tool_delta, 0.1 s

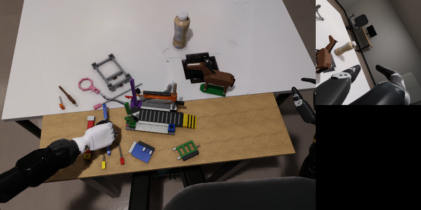R 380 556 339, -59 1 81, 36 -89 28, 26, tips -1 92 171, -1 139 178, -14 100 120, -32 100 120, -50 102 118. L -191 836 313, -10 77 63, 99 1 15, 31, tips -1 98 165, -5 145 174, 7 102 116, 26 106 115, 44 111 111. Camera 872, 0 90 45, 100 0 0

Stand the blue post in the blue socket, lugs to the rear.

R500500500500500500506t500501500i500499500r500500500 L499502516499500500498t500500500i500500500
